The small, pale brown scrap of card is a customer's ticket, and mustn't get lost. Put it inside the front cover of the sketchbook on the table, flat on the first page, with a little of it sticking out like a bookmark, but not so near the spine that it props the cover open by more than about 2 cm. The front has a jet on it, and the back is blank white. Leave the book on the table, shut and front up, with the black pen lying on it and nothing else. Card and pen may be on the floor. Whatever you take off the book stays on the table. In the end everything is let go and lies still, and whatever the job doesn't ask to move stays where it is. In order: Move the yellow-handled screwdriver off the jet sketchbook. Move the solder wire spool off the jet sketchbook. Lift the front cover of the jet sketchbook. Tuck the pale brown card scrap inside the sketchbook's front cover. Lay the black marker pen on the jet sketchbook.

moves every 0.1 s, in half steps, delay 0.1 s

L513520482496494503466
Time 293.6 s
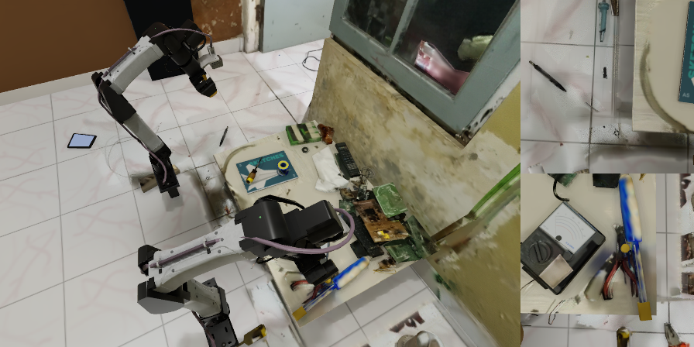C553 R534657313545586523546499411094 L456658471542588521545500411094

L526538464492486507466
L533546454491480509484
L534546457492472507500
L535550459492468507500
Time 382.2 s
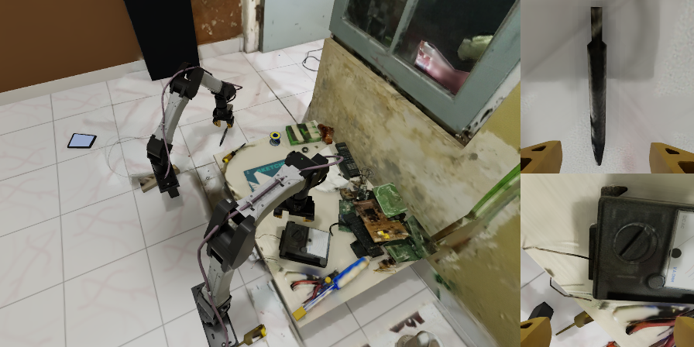C553 R527696354499600500599501484063 L454765526500600499598500479045

L486572484
L490560488
L495542493
L498530495
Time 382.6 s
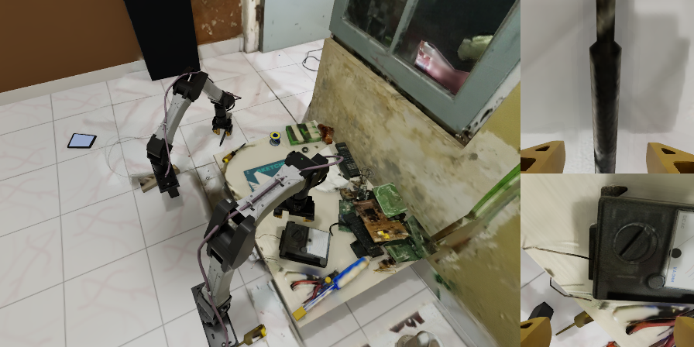C553 R527696354499600500599501484063 L451776524499600498598501479043

L500524496
L502522496
L502516496497500501495
L503508499498500499495
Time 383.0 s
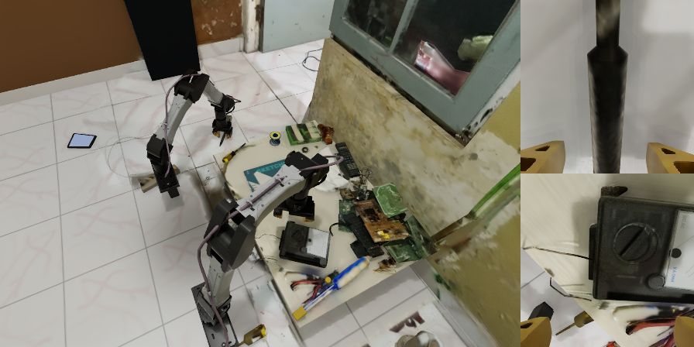C553 R527696354499600500599501484063 L451779524499600498598501479042

L503506499500500500495
L504506500
L504506500
L505506498
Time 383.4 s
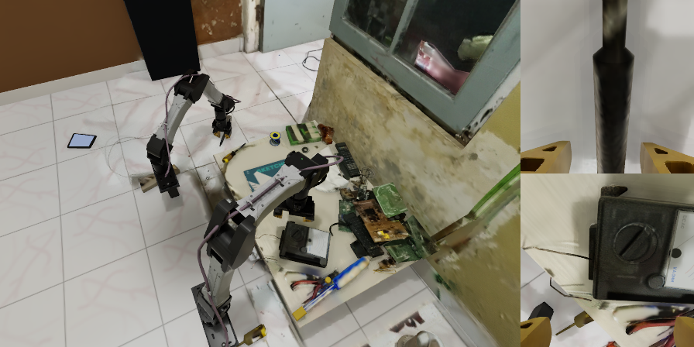C553 R527696354499600500599501484063 L451779524498600498598502479036

L505506498
L505504498
L505504498498500499495
L503504499498500499495
L504504500498500499490
L505504498499500497490
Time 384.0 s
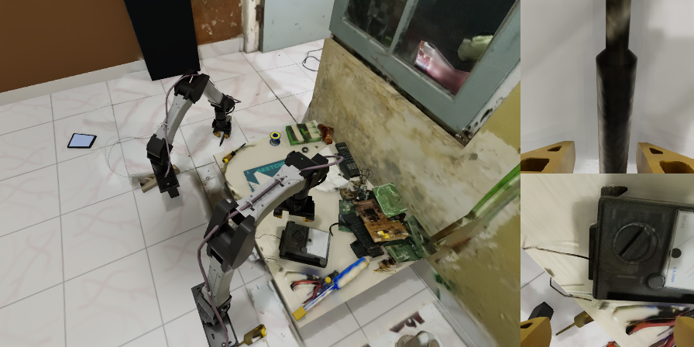C553 R527696354499600500599501484063 L450779524497600499598503479030

L506504496497500496490
L504504495497500496490
L503504495497500496490
L503504493497500496492
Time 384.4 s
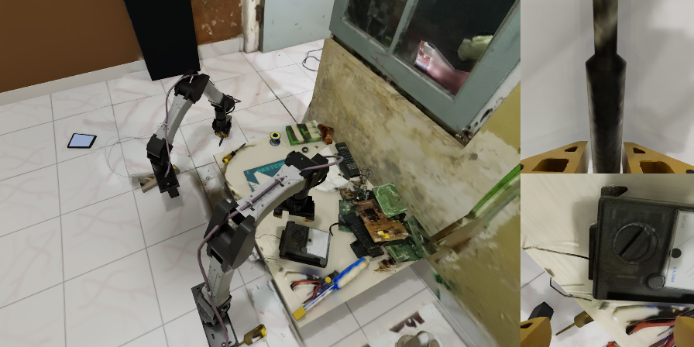C553 R527696354499600500599501484063 L450779525497600499598503479015

L503504493497500496493
L503504493496500498495
L503504493496500498495
L503482493497500496505
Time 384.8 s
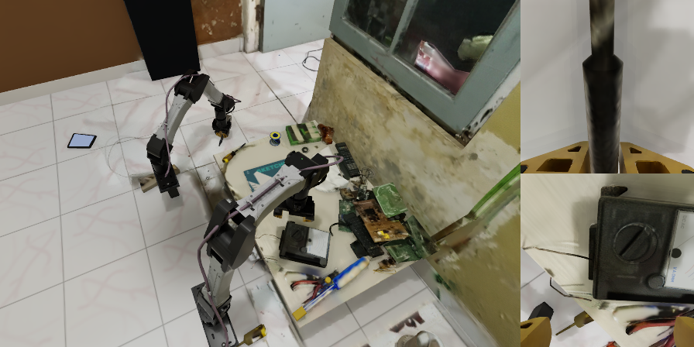C553 R527696354499600500599501484063 L450779525497600499598503479013

L503462495
L503424495
L506386496
L507390508
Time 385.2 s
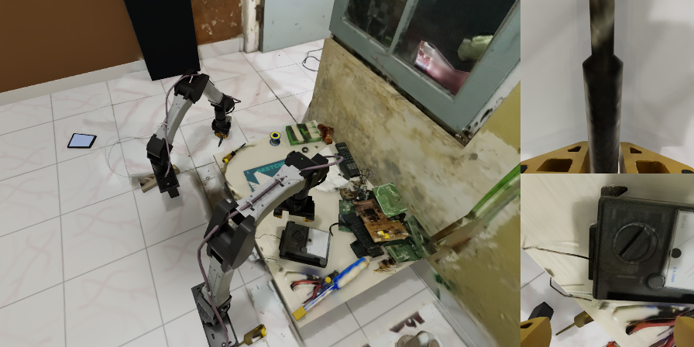C553 R527696354499600500599501484063 L449777520496600491598502479013

L515404529514500494500
L511430528513500495500
L503448517510500498500
L503450517509500500500
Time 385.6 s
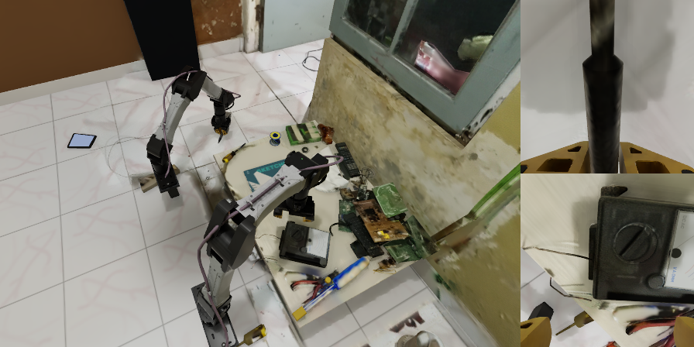C553 R527696354499600500599501484063 L451771522498600494598501479013

L503450517509500500500
L505452518510500498500
L504458520510500498500
L501474512506500501500
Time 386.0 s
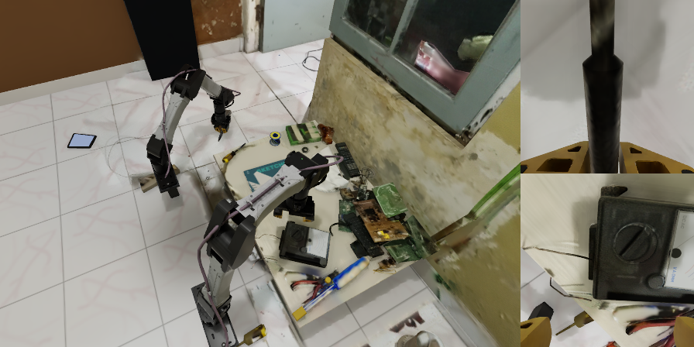C553 R527696354499600500599501484063 L452766524500600497598500479013

L496492503
L495504497
L496504498
L496504498
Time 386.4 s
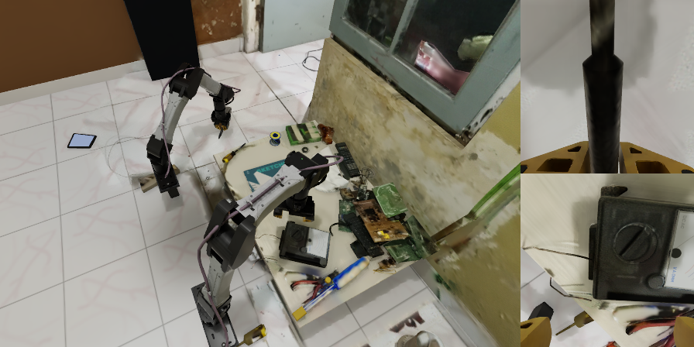C553 R527696354499600500599501484063 L452765525499600498598500479013

L496504498
L498504499
L499504497
L499504497
L499504497
L499504497
L499504497
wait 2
L503456495
L507410490500502500500
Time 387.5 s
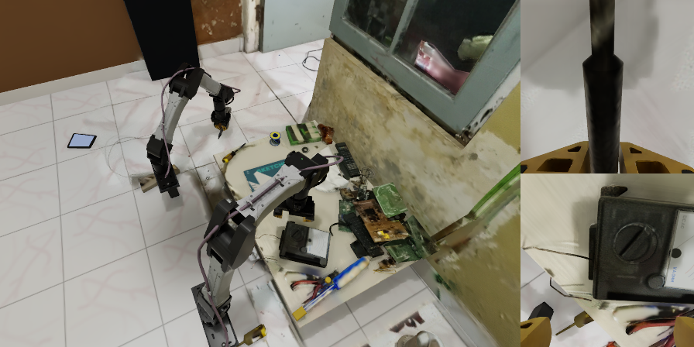C553 R527696354499600500599501484063 L451765524498600497598501479013

L514368494
L527342509512504493500
L533344505513504491500
L537352502512504493500
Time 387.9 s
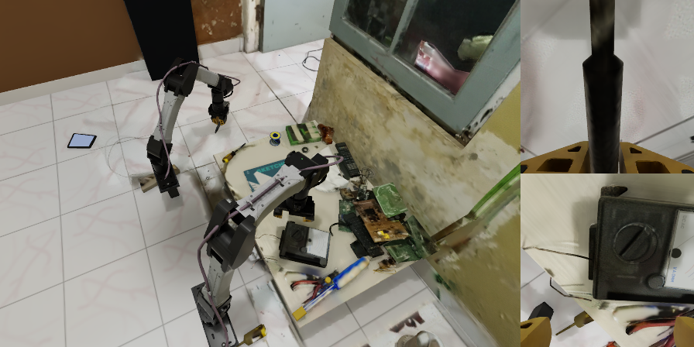C553 R527696354499600500599501484063 L450747519496600492597503478013

L548372483512504493500
L560386469513504491500
L564412455511504492500
L563434448510502494500
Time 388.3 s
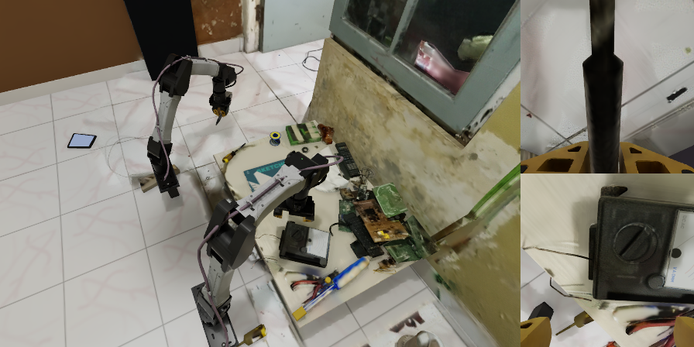C553 R527696354499600500599501484063 L457728512496600494596502473013

L558448446508500493500
L535464459504498495500
L531468455502498496500
L535470446502500496500
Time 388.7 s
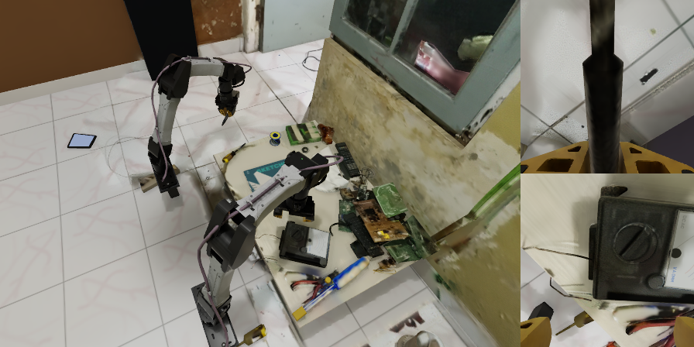C553 R527696354499600500599501484063 L464723504497600497596502471013

L544466432
L536468449
L535468450503498495500
L536470444502500496500
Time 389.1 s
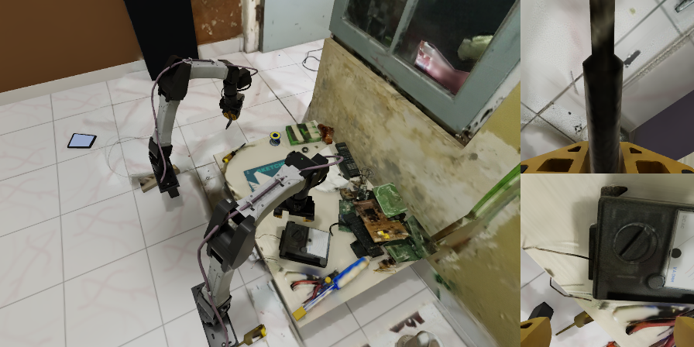C553 R527696354499600500599501484064 L470720495497600498595502468013

L542468432
L537472447
L536476449503498495500
L540478446503498495500
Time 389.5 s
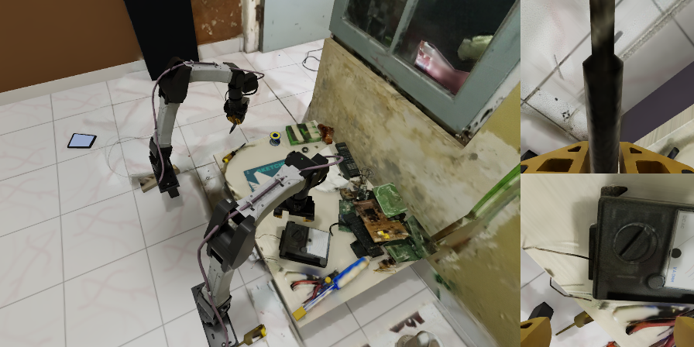C553 R527696354499600500599501484064 L476718485496600498594502466013

L544478432502500496500
L534480448
L538482449503498495500
L543484448503498493500
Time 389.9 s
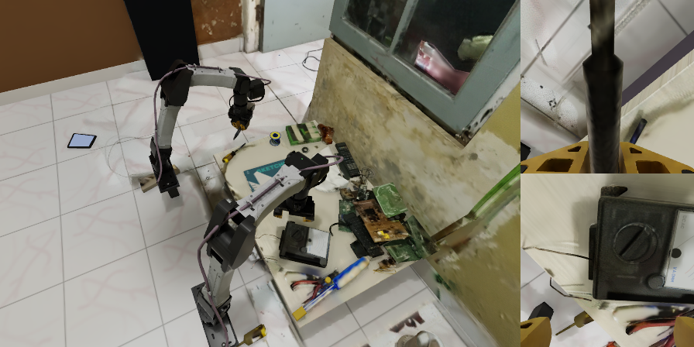C553 R527696354499600500599501484064 L481717475495600497593503463013

L551486436502498492500
L542486449501498494500
L545488453501496494500
L552490448502498492500
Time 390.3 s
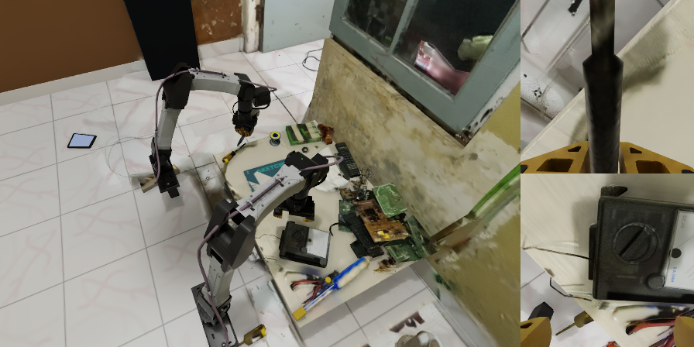C553 R527696354499600500599501484064 L486717465495600498592504462013

L561494434501498494500
L548498448
L547504449499498497500
L549510446
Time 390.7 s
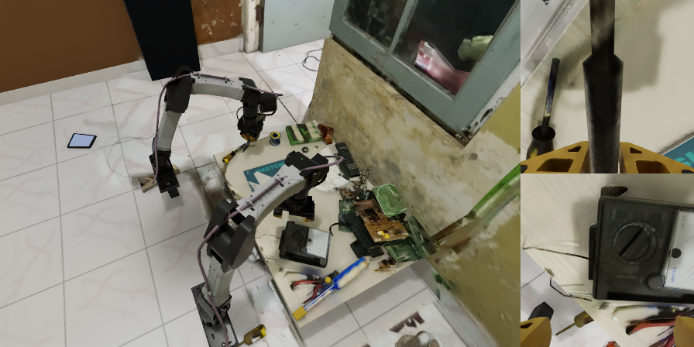C553 R527696354499600500599501484064 L493715455498600499592502460013

L557510432498500499500
L547510445
L546508447
L549508441498498499500
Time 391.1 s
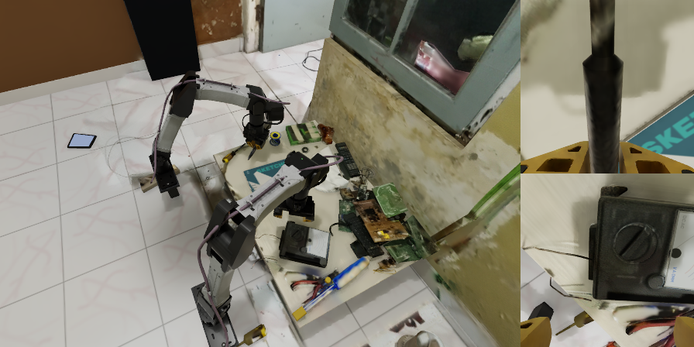C553 R527696354499600500599501484064 L498716446497600500591502458013

L557510432
L545510444
L545512444498498499500
L548510439498500499500
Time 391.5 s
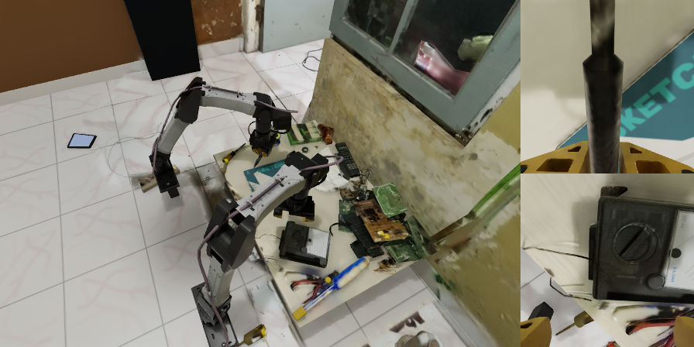C553 R527696354499600500599501484064 L505717436497600500590503457013

L556512430
L541512442
L539526448
L538532454
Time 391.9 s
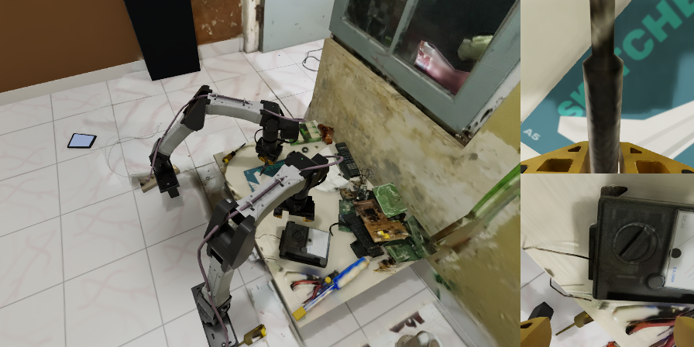C553 R527696354499600500599501484064 L511718427498600500589502455013

L534534461498498499500
L527538462
L525536468
L527534473
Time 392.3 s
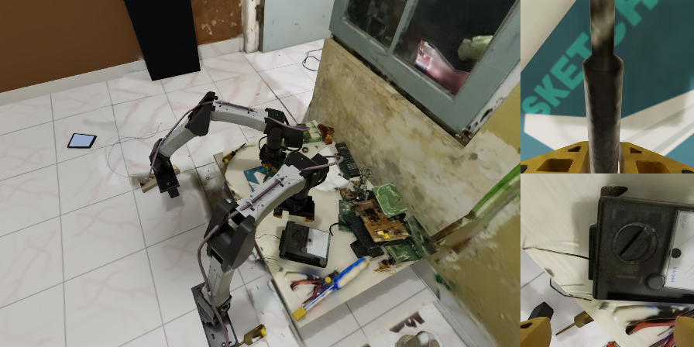C553 R527696354499600500599501484064 L514723422496600500589503455013

L525532476
L522528482
L520526487
L516528490
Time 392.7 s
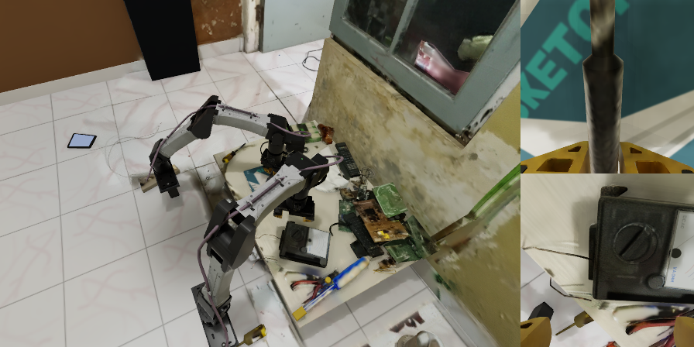C553 R527696354499600500599501484064 L515726420497600500590503456013

L511530492
L506536492
L502540492
L499538493
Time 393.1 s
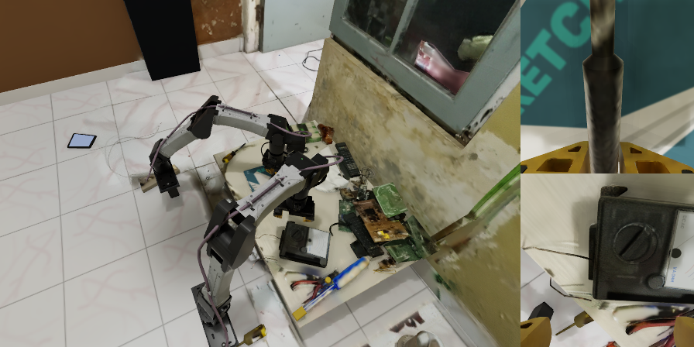C553 R527696354499600500599501484064 L517727420500600500590500456013

L497536492
L499530493
L502528492
L502528492
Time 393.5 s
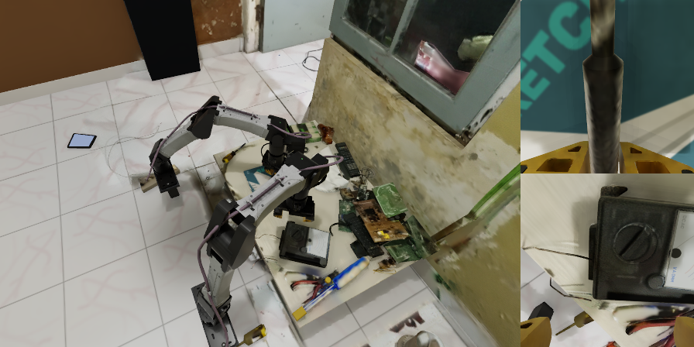C553 R527696354499600500599501484064 L517728420499600500590501456013

L502528492
L501522494
L501510494
L502502496
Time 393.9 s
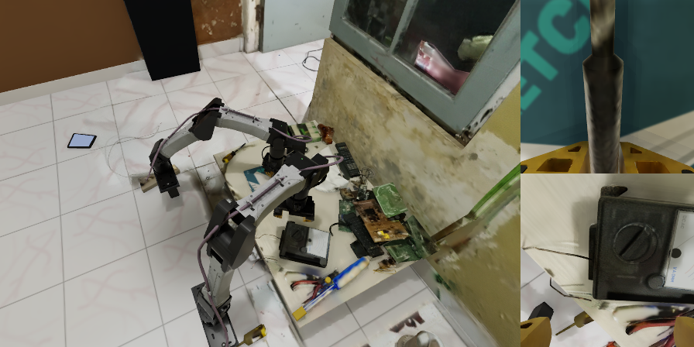C553 R527696354499600500599501484064 L516731419497600500590503456013

hold
hold
hold
hold
L500500500500500500519
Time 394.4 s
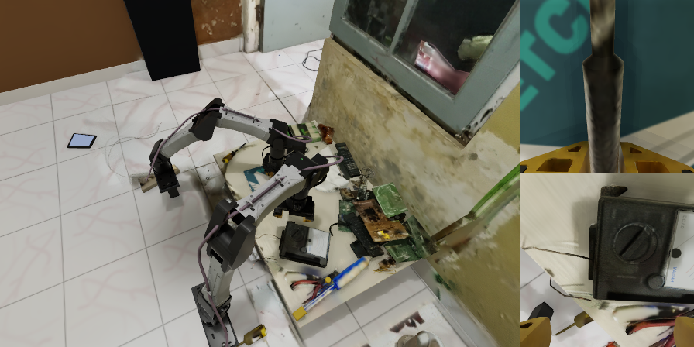C553 R527696354499600500599501484064 L517731419497600500590503456013

L500498500500500500519
L500500500500500500511
hold
hold
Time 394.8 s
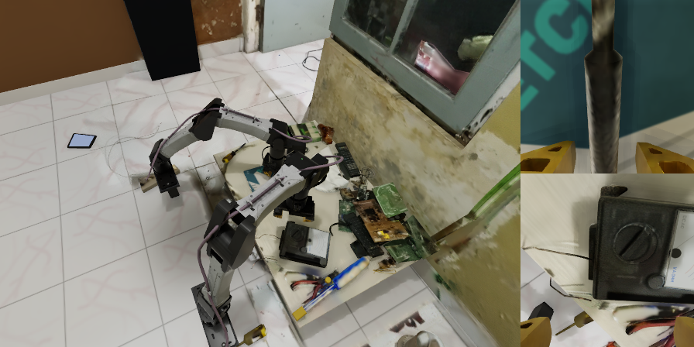C553 R527696354499600500599501484064 L517731419497600500590503456031

hold
L500474500
L500450500
L493430505499504497528
L487422514499508493528
L463422526498514495513
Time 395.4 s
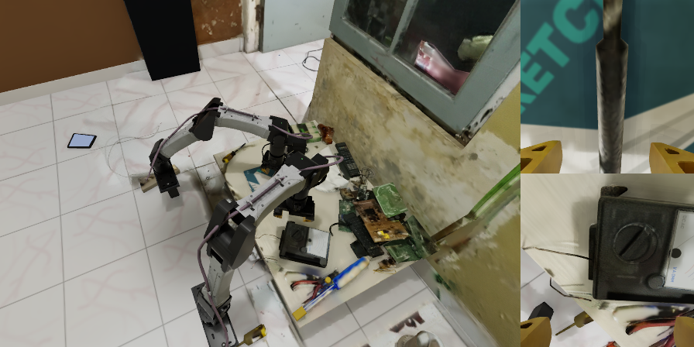C553 R527696354499600500599501484064 L515727419495600500590505456053

L444412537499522493500
L441410544498524490500
L440416551498526490500
L440426551498528490500
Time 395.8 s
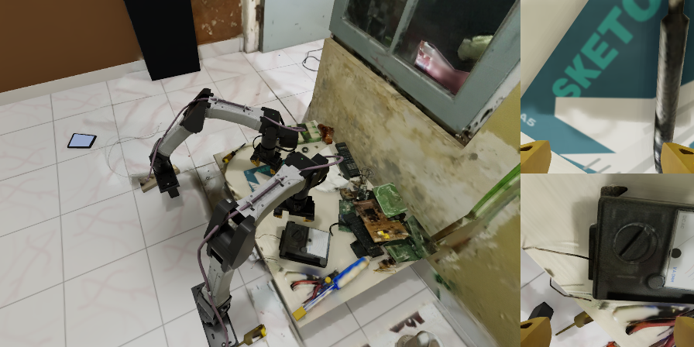C553 R527696354499600500599501484064 L505718424493600500585506448059

L440434546500528491500
L438434545500528491500
L436432545500530491500
L438434545500530491500
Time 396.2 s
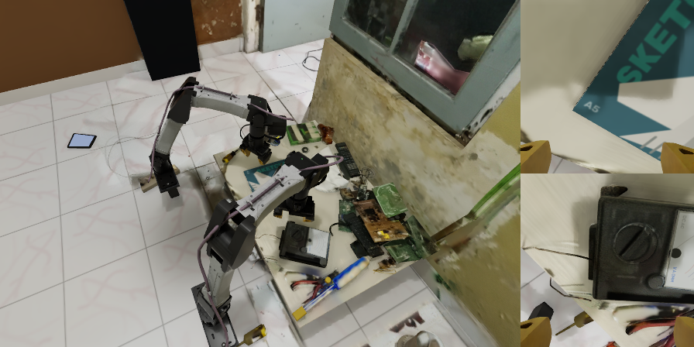C553 R527696354499600500599501484064 L494712430494600500579505438059

L434436548500530491500
L433438547501530494500
L432442543501528494500
L451454532501524494500
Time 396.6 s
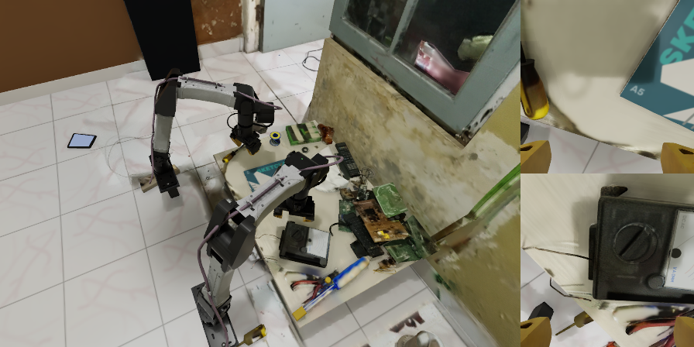C553 R527696354499600500599501484064 L485705437496600499571503430059

L456460527500520496500
L456464526502518496500
L456464526502516496500
L463464522502516496500
